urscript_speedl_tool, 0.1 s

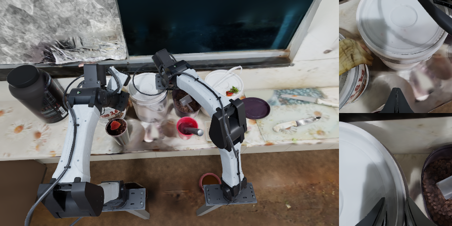R -26 647 571, -16 83 53, 99 12 11, 20. L -183 575 438, 24 77 59, 93 0 -37, 0. Camera 836, -1 84 54, 100 1 0

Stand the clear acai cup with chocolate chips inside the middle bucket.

speedl(in_tool([0.004, 0.005, -0.007, -0.01, 0.03, 0.00]), a=5) # right
rq_move(255) # right
speedl(in_tool([0.000, 0.000, 0.000, 0.00, 0.00, 0.00]), a=5) # left
rq_move(255) # left
